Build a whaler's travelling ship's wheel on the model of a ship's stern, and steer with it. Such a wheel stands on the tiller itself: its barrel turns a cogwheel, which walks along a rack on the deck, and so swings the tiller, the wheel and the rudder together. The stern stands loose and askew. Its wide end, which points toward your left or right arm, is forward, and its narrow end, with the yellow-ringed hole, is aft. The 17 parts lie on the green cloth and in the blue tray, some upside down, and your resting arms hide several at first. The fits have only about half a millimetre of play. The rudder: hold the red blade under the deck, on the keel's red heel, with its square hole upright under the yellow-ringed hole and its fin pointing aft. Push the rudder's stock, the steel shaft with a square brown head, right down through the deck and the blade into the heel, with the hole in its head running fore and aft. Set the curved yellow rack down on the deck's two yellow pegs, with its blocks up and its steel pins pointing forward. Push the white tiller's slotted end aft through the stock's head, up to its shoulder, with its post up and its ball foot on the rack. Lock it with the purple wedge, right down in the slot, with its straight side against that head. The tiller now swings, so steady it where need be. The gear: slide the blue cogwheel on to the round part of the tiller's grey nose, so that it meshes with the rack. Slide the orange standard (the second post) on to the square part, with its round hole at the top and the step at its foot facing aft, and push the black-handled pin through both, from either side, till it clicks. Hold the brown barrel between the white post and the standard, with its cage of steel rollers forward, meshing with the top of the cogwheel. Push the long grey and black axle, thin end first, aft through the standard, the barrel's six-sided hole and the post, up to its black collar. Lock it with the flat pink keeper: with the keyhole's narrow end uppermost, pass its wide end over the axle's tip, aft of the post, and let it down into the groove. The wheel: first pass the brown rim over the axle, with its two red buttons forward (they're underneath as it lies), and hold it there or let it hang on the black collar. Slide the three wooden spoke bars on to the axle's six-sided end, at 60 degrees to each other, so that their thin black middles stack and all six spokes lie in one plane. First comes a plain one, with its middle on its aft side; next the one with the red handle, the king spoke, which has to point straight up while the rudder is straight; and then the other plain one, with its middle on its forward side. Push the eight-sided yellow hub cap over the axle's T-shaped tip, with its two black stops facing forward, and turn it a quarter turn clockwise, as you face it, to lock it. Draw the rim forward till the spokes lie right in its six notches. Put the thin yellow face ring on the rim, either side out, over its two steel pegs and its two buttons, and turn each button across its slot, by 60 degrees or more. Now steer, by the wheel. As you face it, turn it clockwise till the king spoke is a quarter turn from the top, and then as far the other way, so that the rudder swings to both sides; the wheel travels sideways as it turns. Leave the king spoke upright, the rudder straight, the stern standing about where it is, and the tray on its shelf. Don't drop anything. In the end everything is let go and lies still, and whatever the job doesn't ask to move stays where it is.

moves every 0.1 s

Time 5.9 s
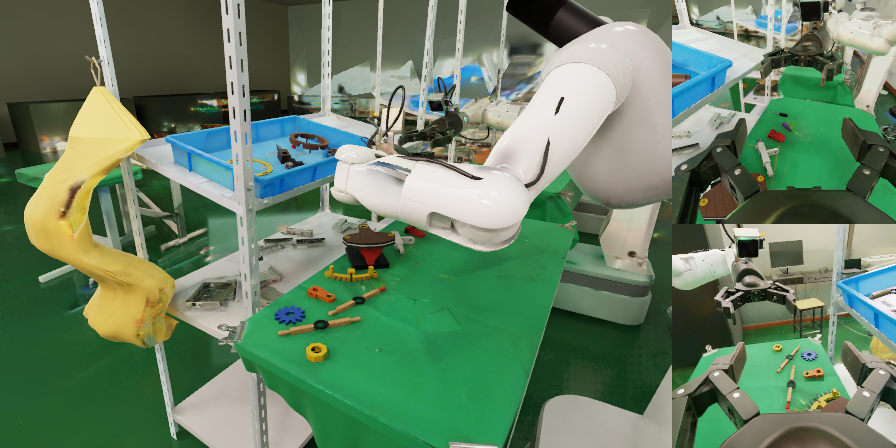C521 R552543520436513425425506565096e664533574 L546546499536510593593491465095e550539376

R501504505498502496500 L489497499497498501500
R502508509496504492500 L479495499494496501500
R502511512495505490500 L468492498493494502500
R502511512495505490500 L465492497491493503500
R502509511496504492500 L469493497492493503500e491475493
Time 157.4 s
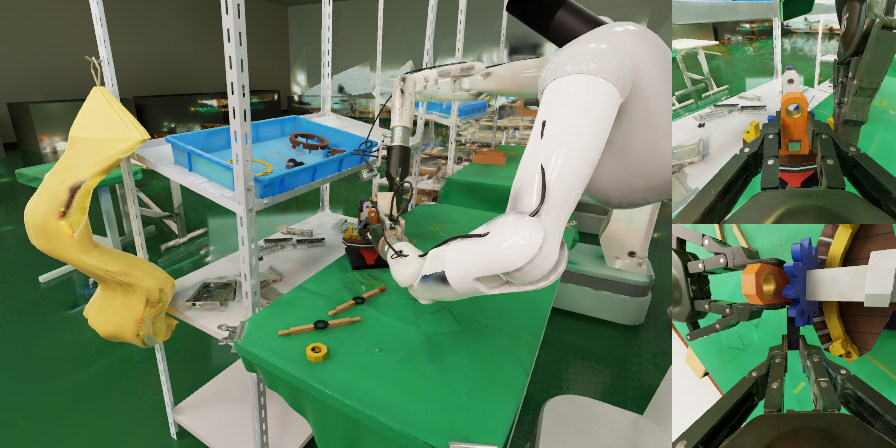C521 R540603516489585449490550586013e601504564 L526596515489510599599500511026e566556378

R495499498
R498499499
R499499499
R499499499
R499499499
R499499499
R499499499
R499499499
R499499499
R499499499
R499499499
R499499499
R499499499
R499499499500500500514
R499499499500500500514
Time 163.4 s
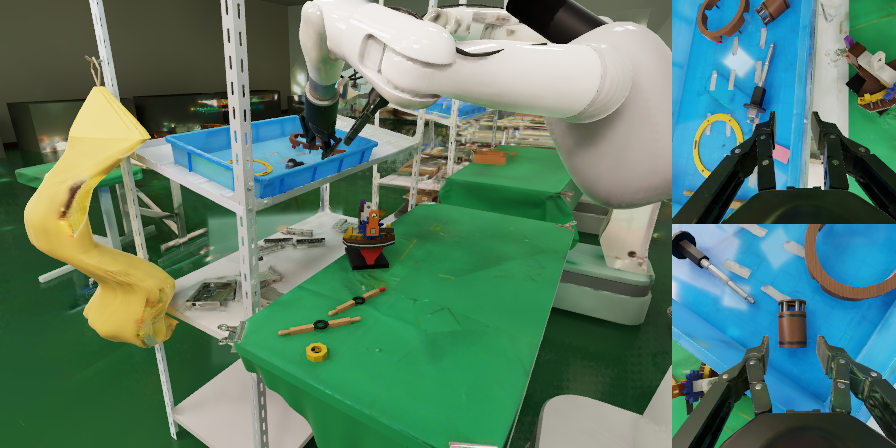C521 R508551574442581500501501600051e621469570 L488548512493567574575553460037e527494398

L474492512488500511500
L483489513492500509500
L482496512491500509500
L475501512488500510500
L483498514491501508500
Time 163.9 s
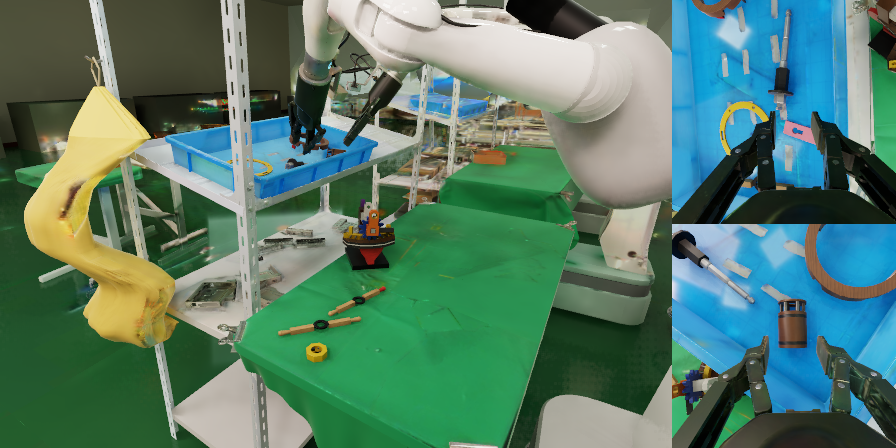C521 R508551574442581500501501600051e621469570 L476545518480576562566557451037e526483416

L488503510493501507500
L486507508492500507500
L487506509493500506500
L491503508495501504500
L493505505497500503500
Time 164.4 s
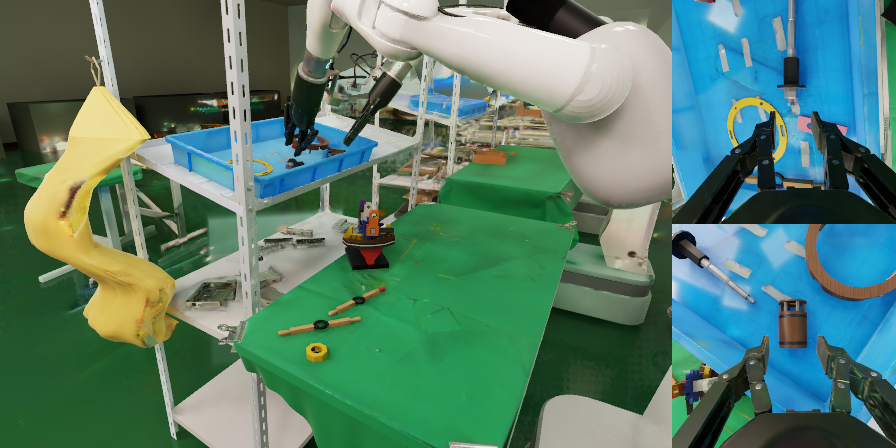C521 R508551574442581500501501600051e621469570 L471548522473580554560557444037e528479427

L496505505
L497506504
L497506504499500500500
L497507504498500501500
L498506504
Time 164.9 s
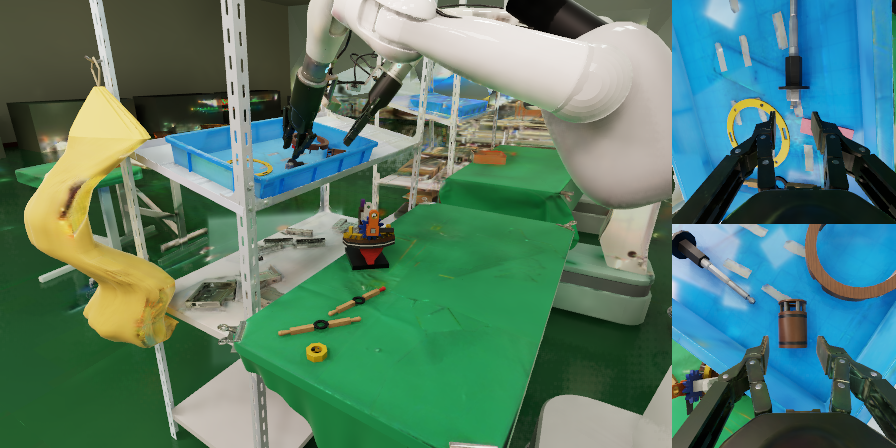C521 R508551574442581500501501600051e621469570 L469550524472581552559557443037e528480431

L498504502
L498502501
hold
hold
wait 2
R495508500501500500495 L498509504499500500494
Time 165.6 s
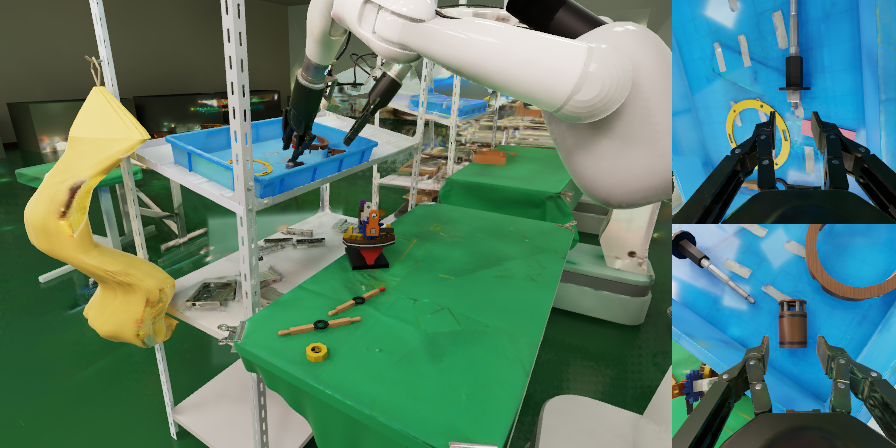C521 R508552574442581500501501600051e621469570 L468552525471581552559557443037e528481432

R490516500501500500495 L495516508499501500494
R494514501 L497513507499501499495
R495511502 L498510506
R494510503 L499510508
R494512502 L499512508
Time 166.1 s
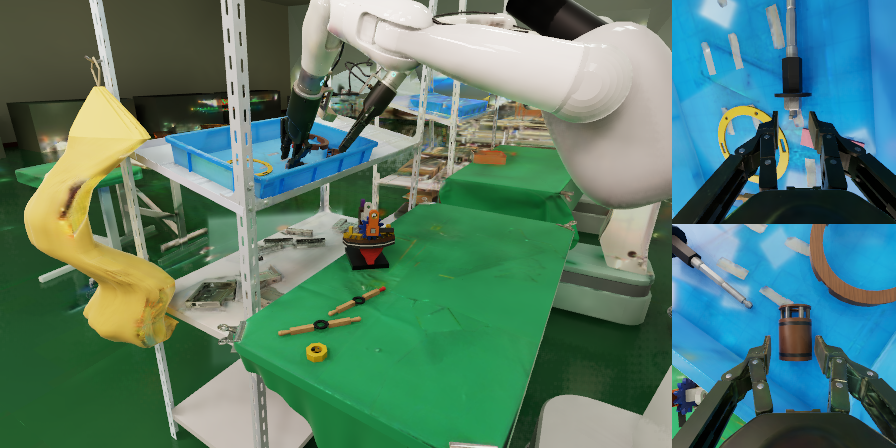C521 R504558574442581500501500600047e617472570 L466558528472582551559556442032e529483437

R496507503 L499507505
R497506501 L499505504
R497506501 L498505504
R496507502 L498506505
R496506502 L498506504
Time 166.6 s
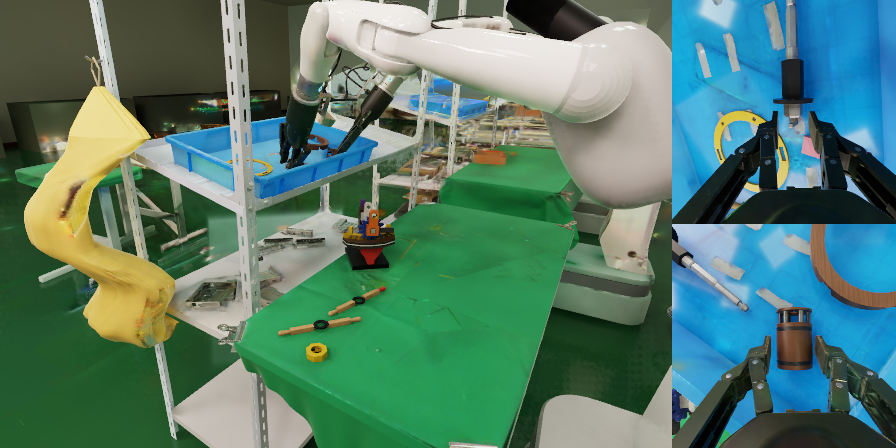C521 R502561574442581500501500600047e615474569 L465561530472582551559556442032e529485440

R496506501 L499505505
R497505501 L500504504
R499503502 L500502503
hold
R500500501501500500478 L501499502500500500476
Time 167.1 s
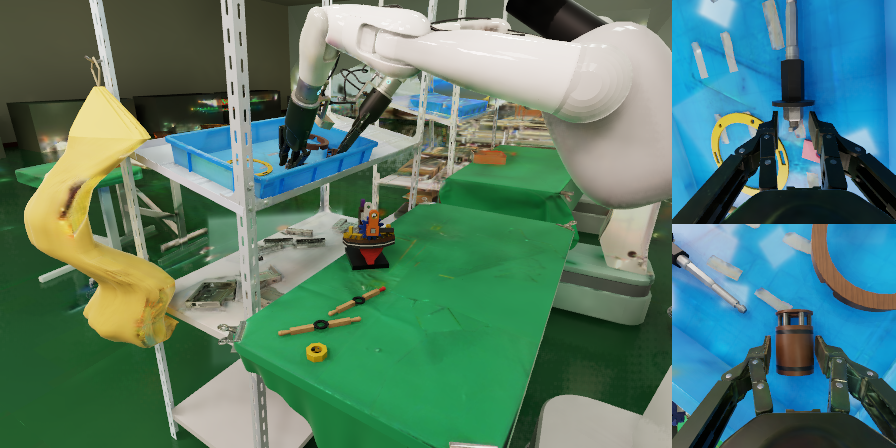C521 R501563574442581500501500600044e614475569 L465563531472582551559556442028e529486442

R500500501501500500478 L502499502500500500476
R501500501501500500485 L501499501500500500484
R501500501500500500487 L499499499500500500489
R500500501500500500487 L499499499500500500489
R500500501500501500487 L501499501500500500489
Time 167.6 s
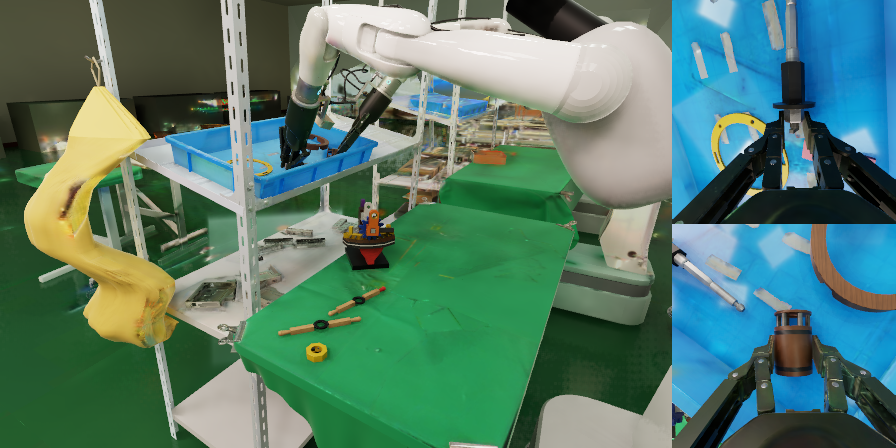C521 R501563575442581501501499600039e614475569 L465563531472582551559556442019e529486442

L501499502
hold
hold
hold
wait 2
L502489498
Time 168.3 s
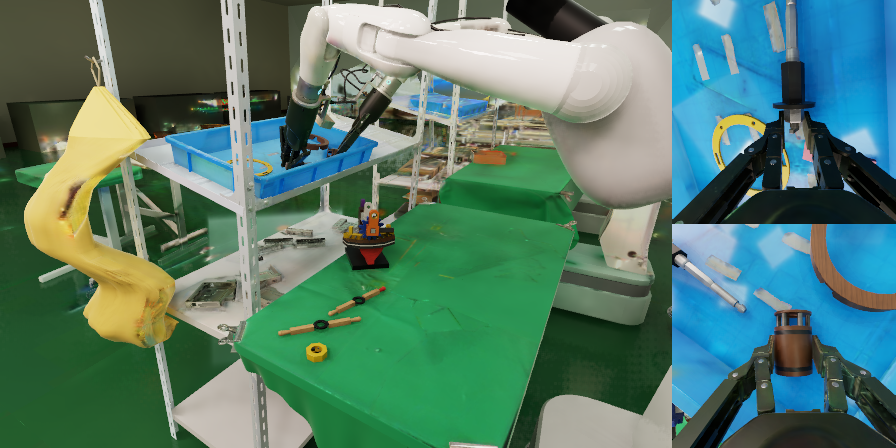C521 R501563574442581501501499600039e614475569 L465562531472582550559556442019e529485442

L503477497
R502488499 L510470491502497497490
R503476497 L518471484503494494490
R500473493500497500490 L520477476502492492490
R500480490500494499490 L520482474502492492490
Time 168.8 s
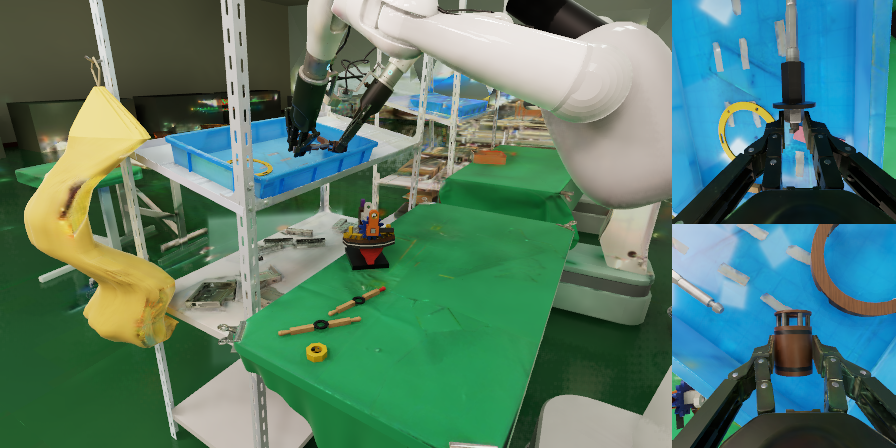C521 R502555573443582500498498600039e614472567 L473550524475583551568552449019e529478434

R500485489500493499490 L522485474502492492490
R499489492500495500490 L513491482501495495490
R499489488500493499490 L515496482501496495490
R500487483500490498490 L522500477501493492490
R499485478500489499490 L524500471501492490490
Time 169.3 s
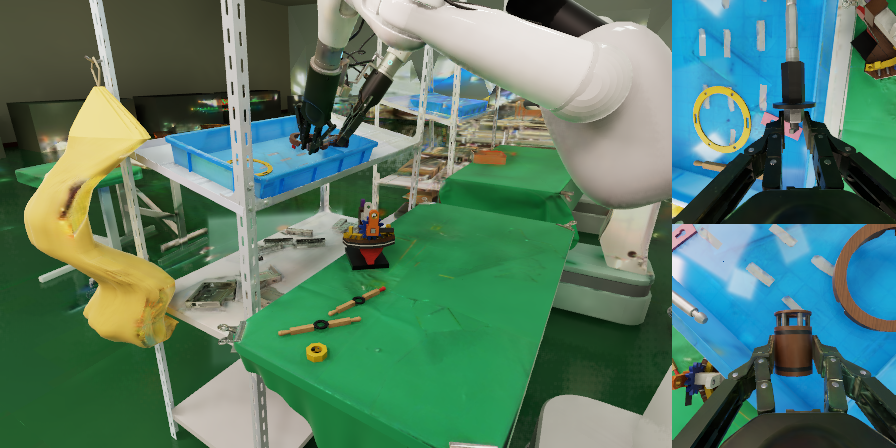C521 R503550569445583494485497599039e610470564 L482547515479584550579545457019e529476423

R499489485500493499490 L515500481500495494490
R499490484500492500490 L515505482500495494490e502495483
R500489479500489500490 L520511478500494491490e502496479
R500487475500488500490 L522515473499493489490
R499491482500492500490 L514510482499495493490
